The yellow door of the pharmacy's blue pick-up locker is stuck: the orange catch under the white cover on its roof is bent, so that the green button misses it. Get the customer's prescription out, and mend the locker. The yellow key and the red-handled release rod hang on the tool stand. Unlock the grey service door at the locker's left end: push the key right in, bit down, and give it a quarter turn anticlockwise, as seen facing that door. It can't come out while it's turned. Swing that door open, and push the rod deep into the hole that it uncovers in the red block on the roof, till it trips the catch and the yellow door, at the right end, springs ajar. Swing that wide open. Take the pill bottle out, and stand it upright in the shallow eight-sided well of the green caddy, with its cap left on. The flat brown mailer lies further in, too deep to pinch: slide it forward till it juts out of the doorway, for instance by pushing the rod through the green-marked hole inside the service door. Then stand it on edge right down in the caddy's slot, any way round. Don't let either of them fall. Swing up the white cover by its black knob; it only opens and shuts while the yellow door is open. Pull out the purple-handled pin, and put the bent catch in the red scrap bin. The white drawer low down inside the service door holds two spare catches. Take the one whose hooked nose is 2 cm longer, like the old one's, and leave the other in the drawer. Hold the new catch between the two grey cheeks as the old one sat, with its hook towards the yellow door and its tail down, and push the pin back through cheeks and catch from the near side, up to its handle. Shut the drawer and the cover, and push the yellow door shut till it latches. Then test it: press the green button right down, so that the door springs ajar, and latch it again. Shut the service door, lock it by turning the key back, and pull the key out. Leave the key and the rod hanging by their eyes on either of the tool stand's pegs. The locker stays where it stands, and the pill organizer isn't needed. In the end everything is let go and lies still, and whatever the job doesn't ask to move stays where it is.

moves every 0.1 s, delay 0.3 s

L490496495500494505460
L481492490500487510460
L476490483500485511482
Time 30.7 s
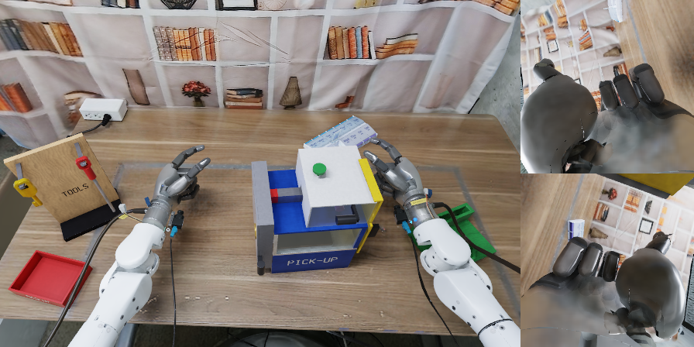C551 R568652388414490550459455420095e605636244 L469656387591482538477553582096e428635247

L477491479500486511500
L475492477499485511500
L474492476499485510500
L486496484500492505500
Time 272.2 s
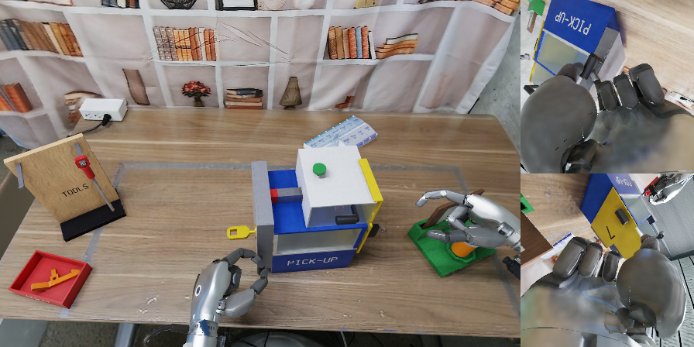C551 R584643334407537500499499400058e635611225 L502664321578540547448501585014e434633189

L504500501
L504500501
L504500501
L504500501
L504500501
L504500501
L504500501
L504500501
L504500501
L504500501
L504500501500501500523
L504500501500501500523
L504500501500501500517
hold
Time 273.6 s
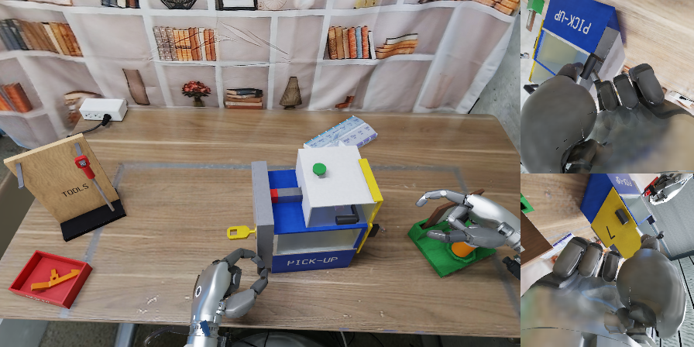C551 R584643334407537500499499400058e635611225 L502664321579539548448500585015e434633189

hold
hold
hold
L490495494
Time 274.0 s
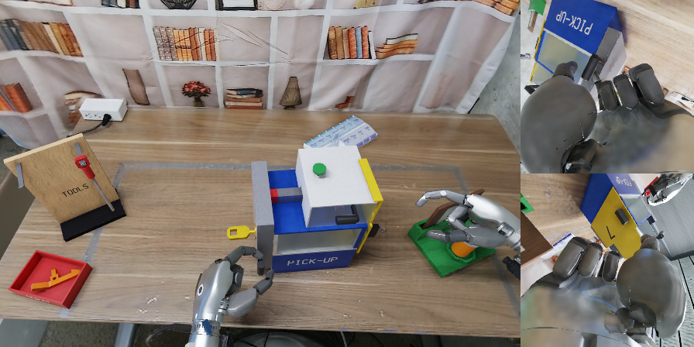C551 R584643334407537500499499400058e635611225 L503664321579539547449500586031e434633189

L479490487499500499500
L468491487497500494500
L464495488495501489500
L475498493496501493500
L477500496495501492500
L475498497492502486500
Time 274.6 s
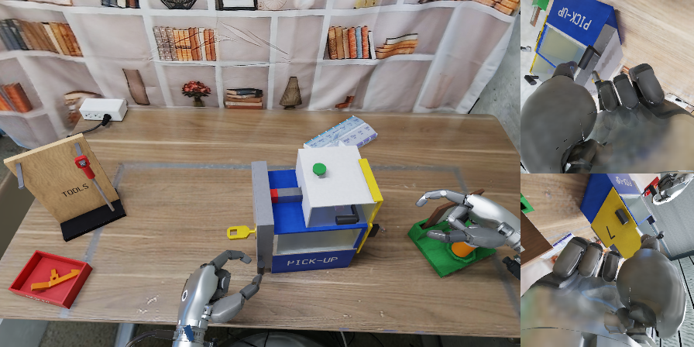C551 R584643334407537500499499400058e635611225 L493661317583533544450510586031e429628186

L471498498490502486500
L473497499490502487500
L478493500489502488500
L481492501488502488500
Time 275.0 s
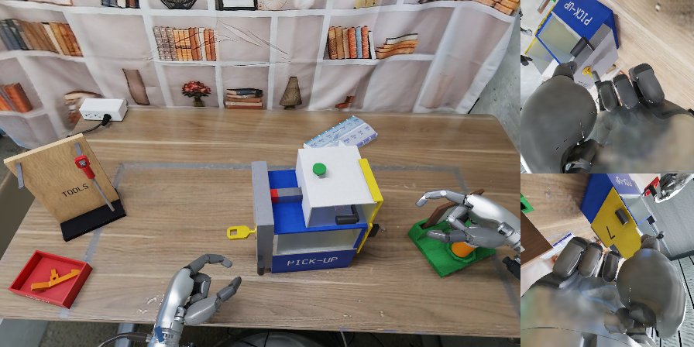C551 R584643334407537500499499400058e635611225 L485661316588525540454525585031e424625184

L485491503487503489500
L487491504487503489500
L490489506487502490500
L493490507486502491500
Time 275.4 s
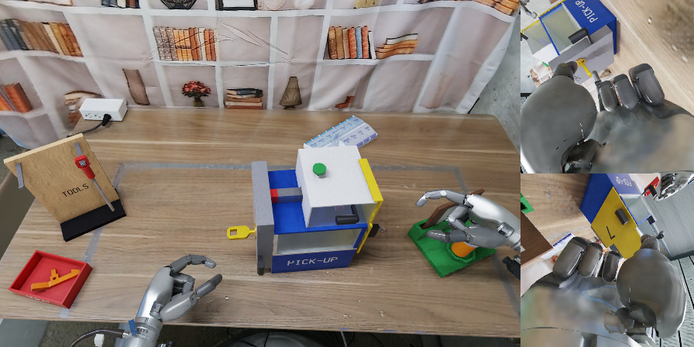C551 R584643334407537500499499400058e635611225 L477659316593514533464549580031e419620183

L496490508485503491500
L497490510486502492500
L499489513486502493500
L501490514485502493500e485501525
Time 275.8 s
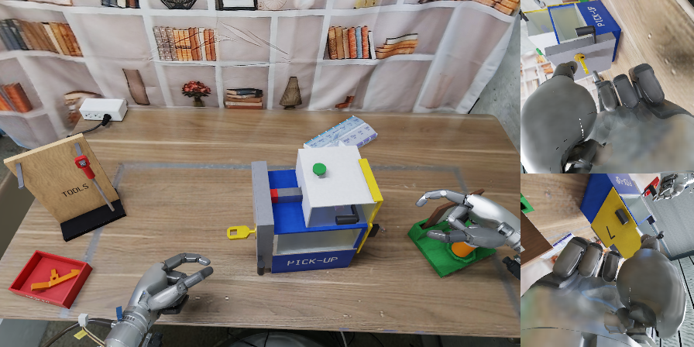C551 R584643334407537500499499400058e635611225 L474658318596506528476570567031e414617185

L502491516485501494500e486504530
L503493517485501494500
L505494518485501494500
L504495521485500495500
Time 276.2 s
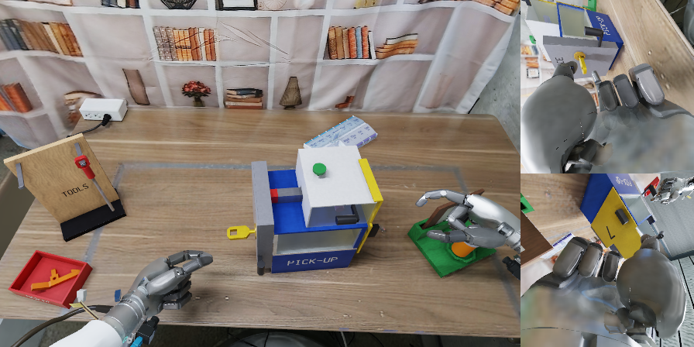C551 R584643334407537500499499400058e635611225 L475656321597500525487587548031e410618193

L505497521486499496500
L506498520488499497500
L506498516491499497500
L505498513493499498500
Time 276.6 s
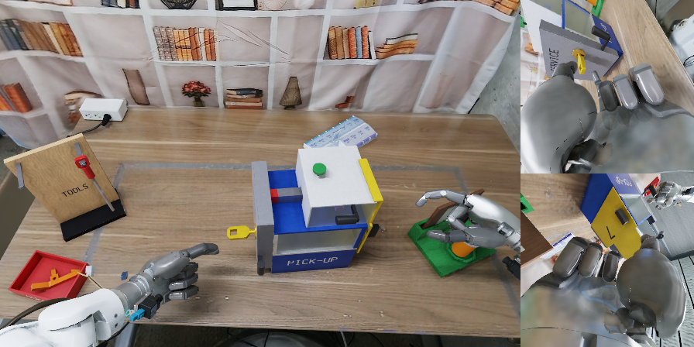C551 R584643334407537500499499400058e635611225 L478656327597498525497597522031e408622208

L504500510494499498500
L504500509494500498500
L504501508494500498500
L503501508495499499500e494495517
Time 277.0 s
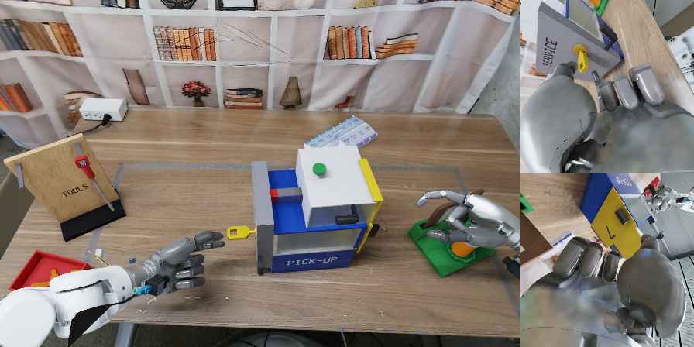C551 R584643334407537500499499400058e635611225 L480656331596498527499599511031e409625218

L503501507495499499500e493493514
L501501505
L500500503
hold
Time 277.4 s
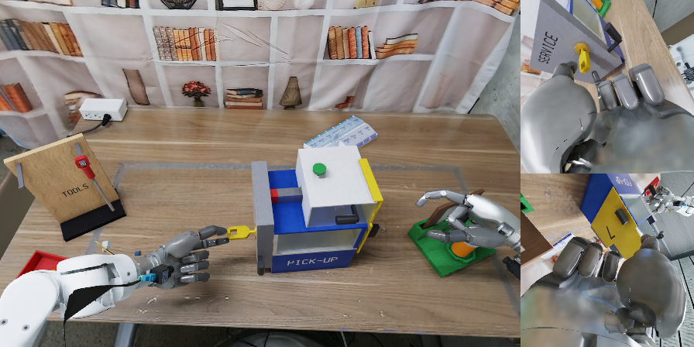C551 R584643334407537500499499400058e635611225 L482657334596497527502600502031e408625224

hold
hold
L507501503500501498500
L512502505499502497500
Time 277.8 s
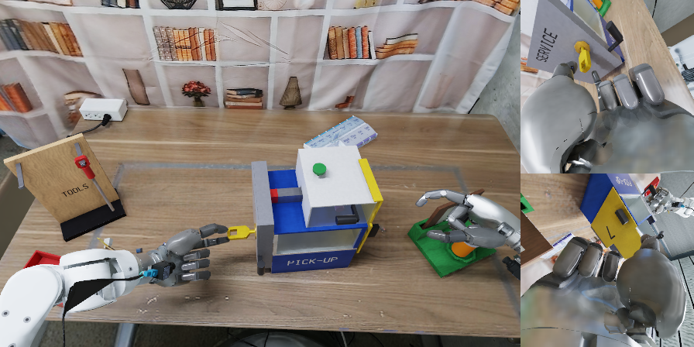C551 R584643334407537500499499400058e635611225 L482657335596498528502600501031e408625227

L511501505499502498500
L510499504
L510500503
L510500502500501499500e499499506
L506499502e498497505
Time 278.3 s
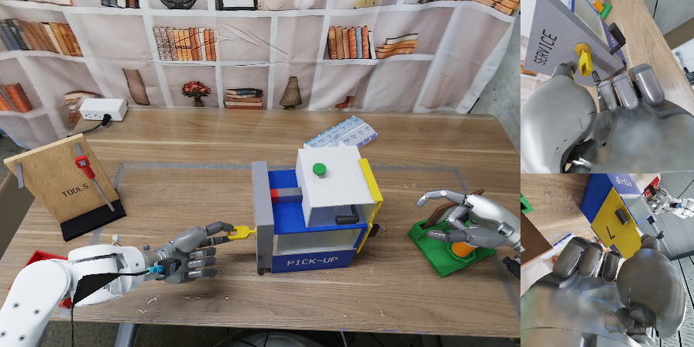C551 R584643334407537500499499400058e635611225 L486657336597496526504600500031e409625230

L505500502
L506500502
L508499502
L507499502
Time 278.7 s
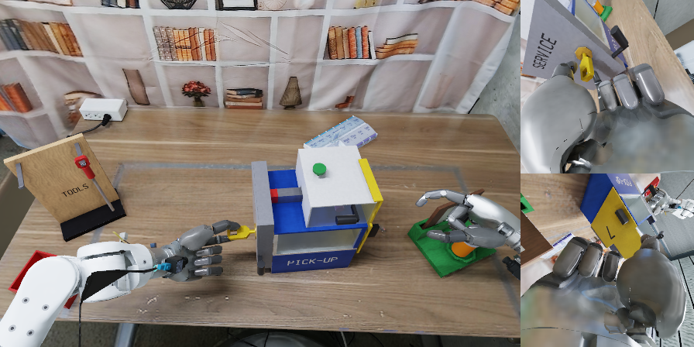C551 R584643334407537500499499400058e635611225 L489658337597495525505600500031e409625231

L504498501
L501499500
L501499500
hold
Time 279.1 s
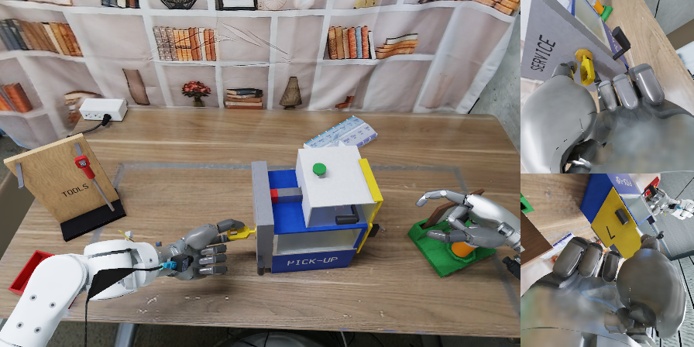C551 R584643334407537500499499400058e635611225 L491658338597495525505600499031e410626232

L500499500500500499467
L500499500500500499467
hold
hold
hold
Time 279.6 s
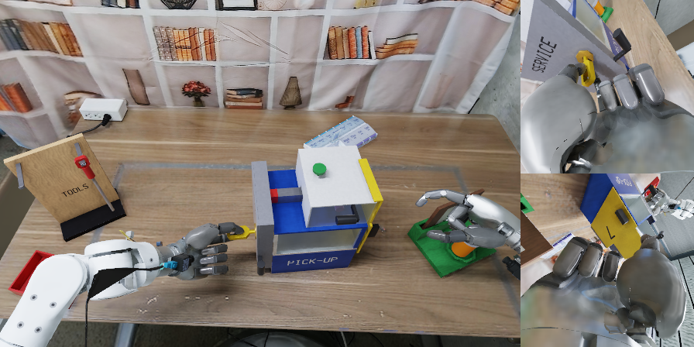C551 R584643334407537500499499400058e635611225 L491657338597495525506600499006e410626232

L501499500505502504497
L502499501510505507497
L502499500516508506497
L502500499519510504497
L502500498519510504497
L502500498519509505497
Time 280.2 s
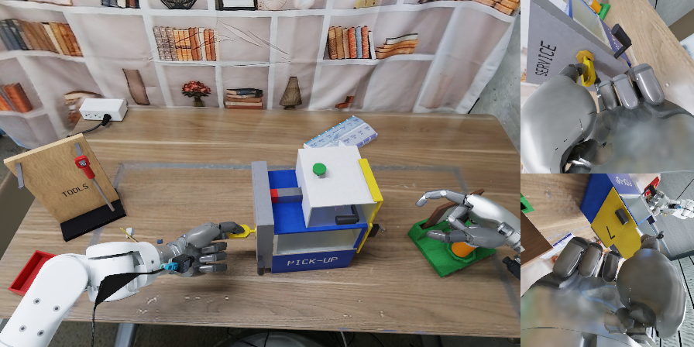C551 R584643334407537500499499400058e635611225 L491657338598498519500599510006e409625232

L502501498519509506497
L502501498519510506497
L501501498519509507497
L501501499519509507497
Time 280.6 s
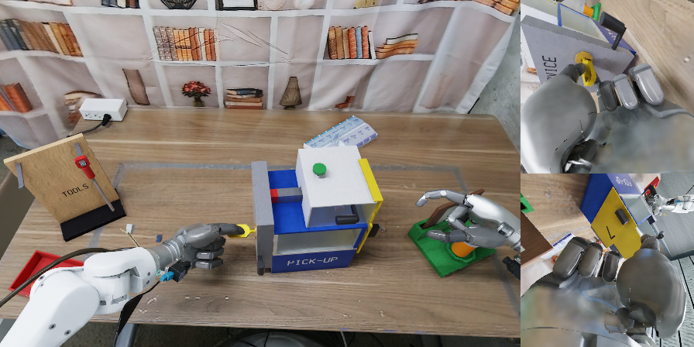C551 R584643334407537500499499400058e635611225 L492657338600501505497593538006e406622227

L502501499519508508497
L501501499518508509497
L501501499519507509497
L501501499519507509497
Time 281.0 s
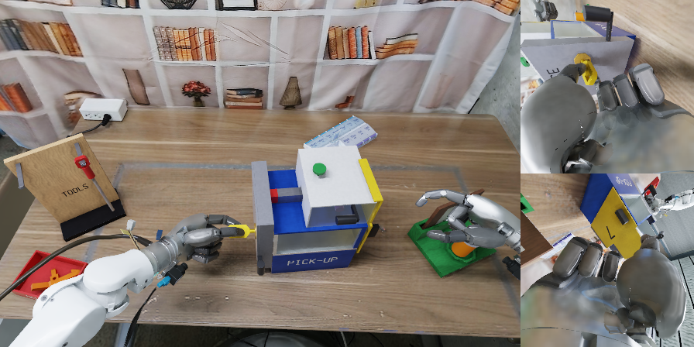C551 R584643334407537500499499400058e635611225 L492656338599513492495575566006e403619226

L501502499518506510497
L501502499518506510497
L501501499519505511497
L501501500519504511497
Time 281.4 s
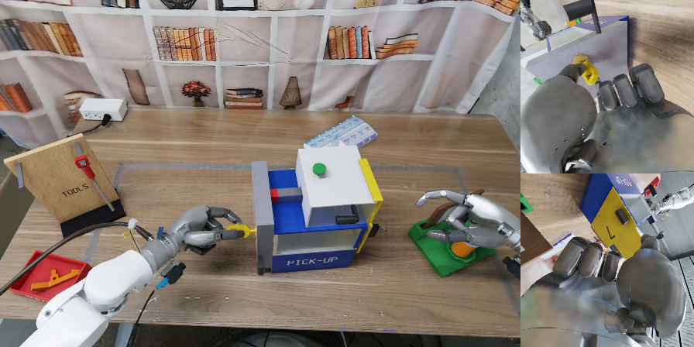C551 R584643334407537500499499400058e635611225 L492656338595529489493553584006e402618225

L501501500518503511497
L501501500518502511497
L501501500519501512497
L501501500518501512497
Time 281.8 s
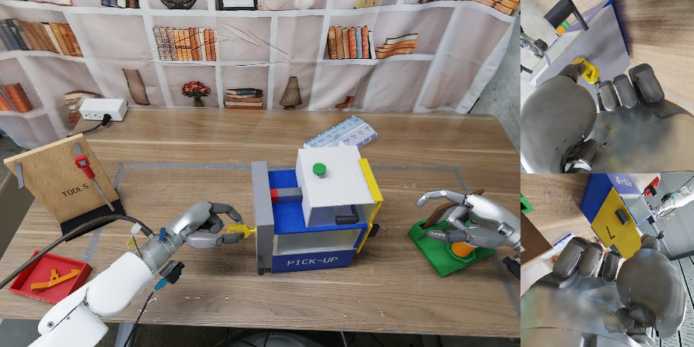C551 R584643334407537500499499400058e635611225 L492656337589545493493530595006e402617226

L501501500518500512497
L501501500518499512497
L501501500518499511497
L501501500518498511497
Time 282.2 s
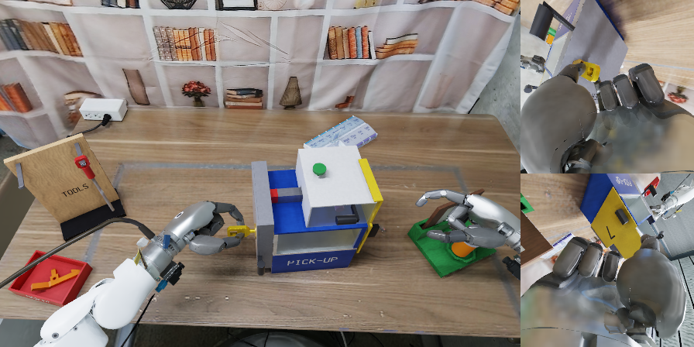C551 R584643334407537500499499400058e635611225 L492657337580560506492501600006e401616225

L501501500511499507497
L501501500503499502497
hold
hold
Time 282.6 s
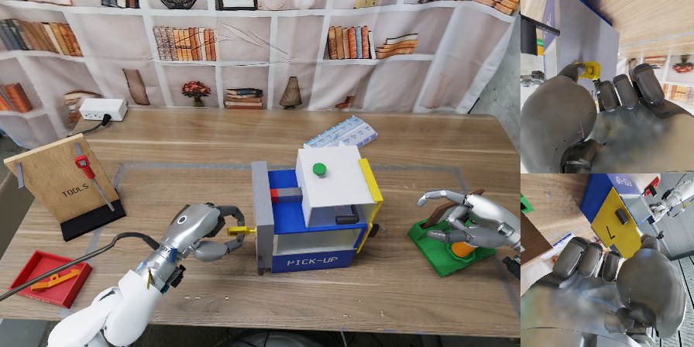C551 R584643334407537500499499400058e635611225 L492657337570568523493474596006e401617224

hold
hold
R493489507498496498475 L497500499499500500497
R486478514496492496475 L494500498498499499497
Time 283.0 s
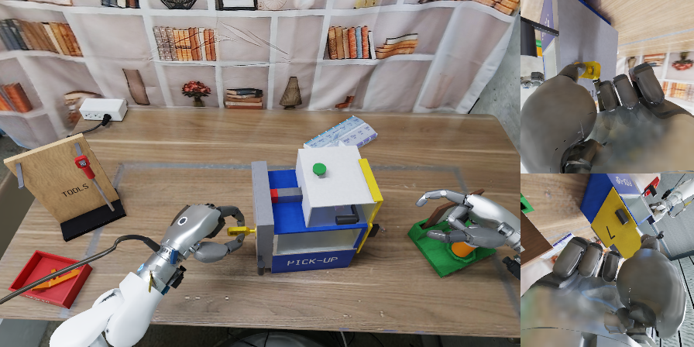C551 R584643334407537500499499400058e635610226 L492657337569568525493473596006e401616223

R483469518497491496491 L492500498498498499497
R481468517497491496500 L491500498
R480471516496491495500 L489500498
R480470516496492495500 L489500499
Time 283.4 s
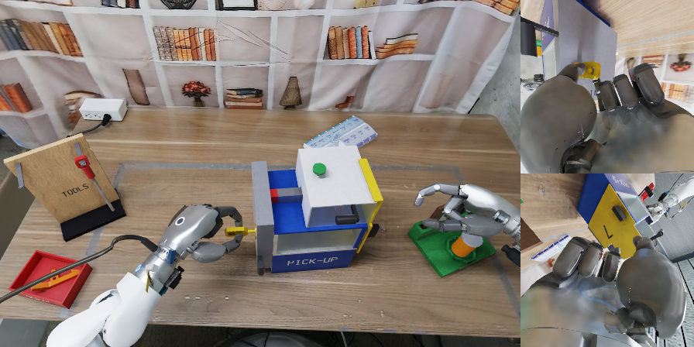C551 R581638337408539493506495400033e636608229 L491657337569568524491475596006e401616223

R478470515496492495500 L487500499
R475471513496491495500e495498527 L484500498498500500497
R475471513496491495500e492499530 L483500498
R468468513495490494500 L481489503502503502497
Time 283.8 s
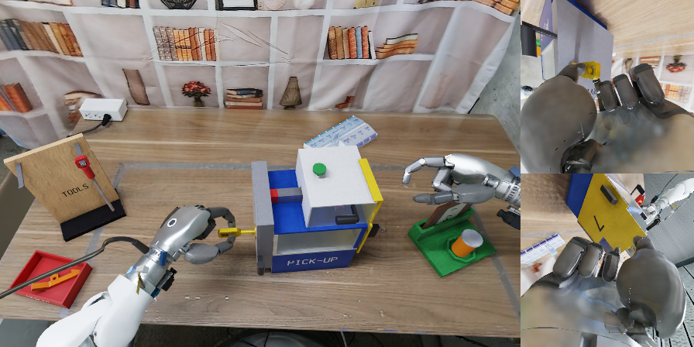C551 R574627343413544479517487402033e636604238 L487657337570568524490475596006e399613222

R461464513494488493500 L479476507506506504497
R460466509495488494500 L484469511509506506497
R464472506496490494500 L492470511511506506497
R468478504496492494500 L497472509511507505497e501502505
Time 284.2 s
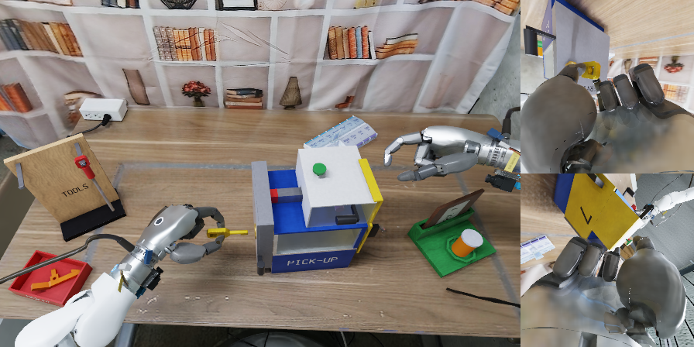C551 R561616349422549461530474408033e633602252 L479653337569569522495474596006e396608223

R466480501495492494500 L498472510511506505497e502505505
R465482499495492494500 L498470510512505505497
R465483498496493494500e488480528 L500471509512506505497
R466485497495493494500e489477526 L502472507512506505497
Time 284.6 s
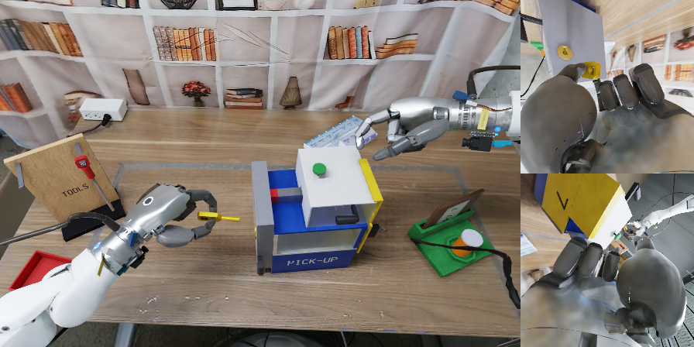C551 R549608350431551449538466414033e628599266 L478643339567570525506462592006e394604226

R465488495495493493500 L504472507512506505497e502503509
R465489494495493494500 L505473505511506505497e503505508
R466489493494494494500 L506472505512506504497
R466489493494495493500e483476523 L507473504512506504497
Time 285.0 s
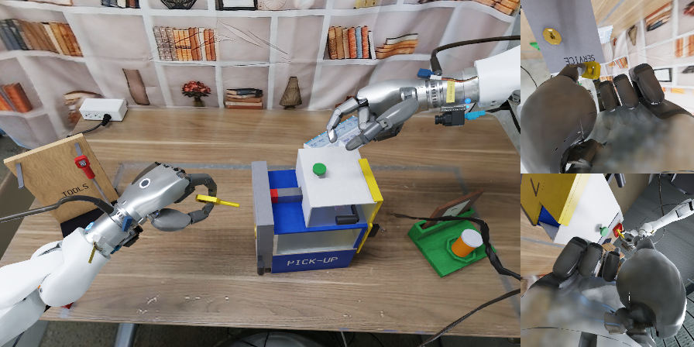C551 R536602350440552439543456421033e623592277 L479633342564570531516448584006e394604230

R467489493494495493500e483472521 L508474504511505504497
R469485496491497490500 L511472502514507506497
R470481499488498488500 L516468500516509507497
R482484501494499493500 L519465499517509507497
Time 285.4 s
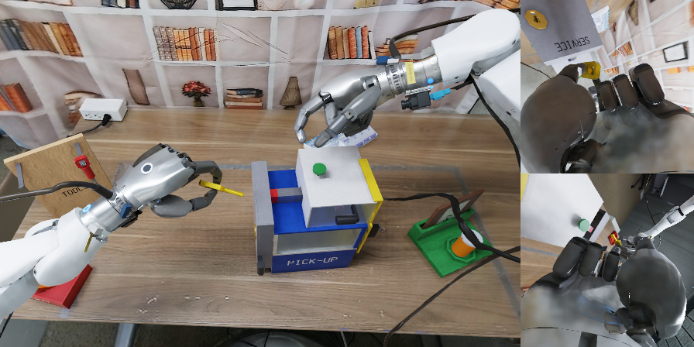C551 R522598347450551430545446429033e615585287 L481623343562569537527437573006e395605233

R495493503e498479504 L521465499518509507497e504503518
R502501503e507484498 L523467497518509507497e505503519
R503504502 L523467497517509506497
R502503501 L515478497510506503497
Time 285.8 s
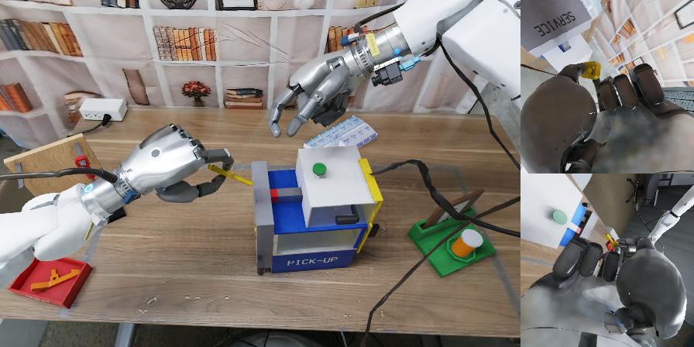C551 R512591346458547423542434437033e606575295 L487613343560566545541427554006e395604239

L513482498509505503497
Re504489499 L514485497511505505497
Re504486499 L516482496511505504497
R502502501 L510487497506503502497
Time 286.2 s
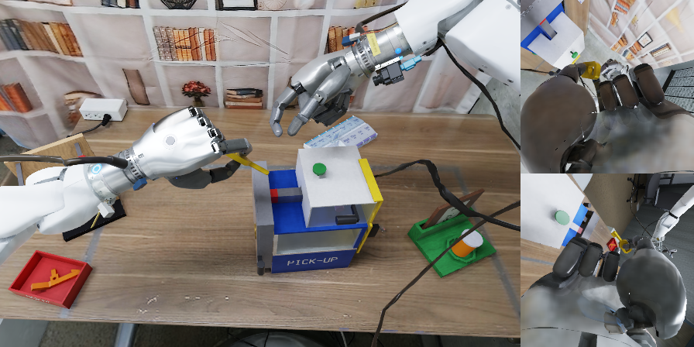C551 R512592346458548423540434437033e607571294 L494603342560562552552421534006e397604246

L509491498505503502497
L508493498506503503497
L509492498506503502497
Re503487499 L508492498505503501497
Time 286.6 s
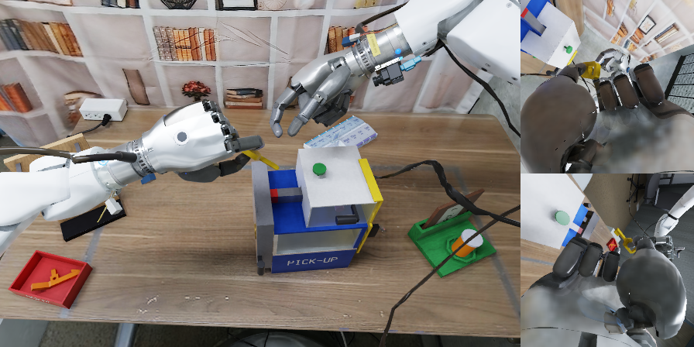C551 R512592346458548423540434437033e608569294 L498598341560558555556421523006e398604249

Re503486499 L507493498504503502497
R502501501 L506493498504502502497
L506493498504502502497
L506495498503502501497
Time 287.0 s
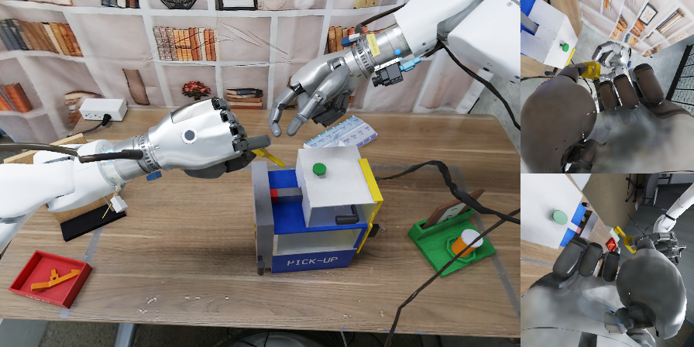C551 R512592346458548423540434437033e609567294 L501596340560556557560421515006e399604252

L504497499
L502500499
hold
hold
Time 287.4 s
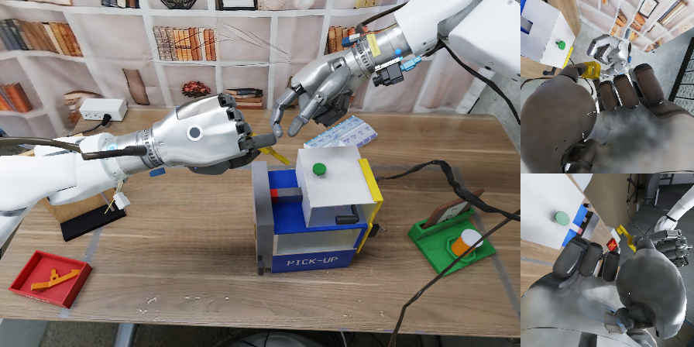C551 R512592346458548423540434437033e609566294 L503594340560555558561422511006e399603254

hold
hold
hold
hold
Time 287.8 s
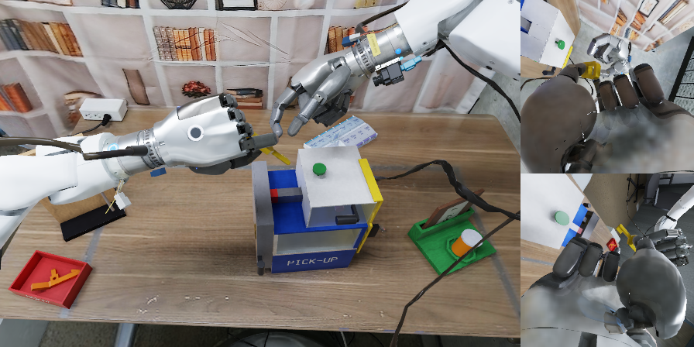C551 R512592346457548423540434437033e609565293 L503594340560555558561422510006e399603254

R496505494
R493509489500501501500
R493509487
R495508488
R495506490
R495505491
R496504494e503496498
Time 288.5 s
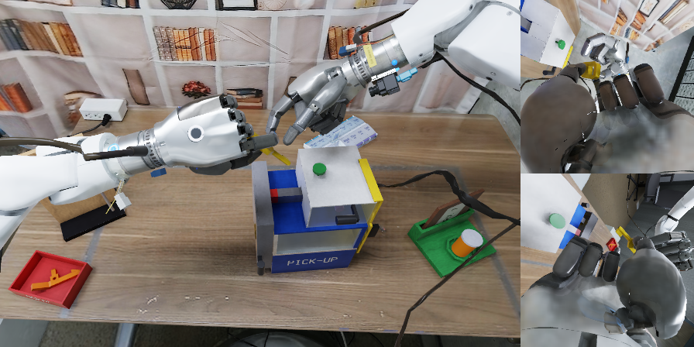C551 R510595343456548424540434436033e611567292 L503594340560555558561422510006e399603254

R497503494e503495498
R498505494
R497504492
R497504492
